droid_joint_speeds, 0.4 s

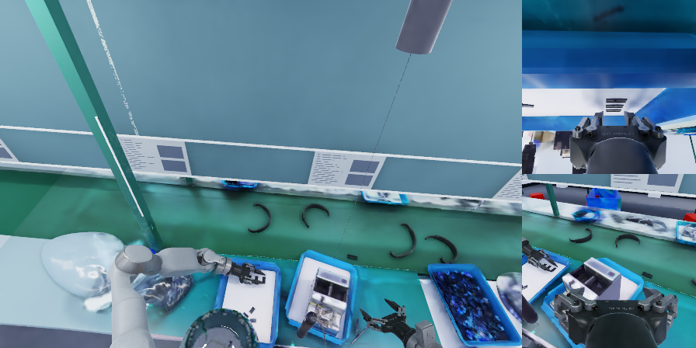R joints -144 48 112 121 54 -31 -50, 297 -458 275, 75 32 -58, 39 -92 0, 102. L joints -9 -57 98 -75 110 23 -29, 464 -68 18, 0 -88 -47, 100 0 1, 38. Camera -80 -56 1272, 70 3 -71, 7 -100 3

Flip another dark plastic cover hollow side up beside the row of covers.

[0.00, 0.00, 0.00, 0.00, 0.00, 0.00, 0.00, 0.00, -0.09, 0.07, -0.01, -0.14, -0.01, -0.08, 0.01, 0.62]
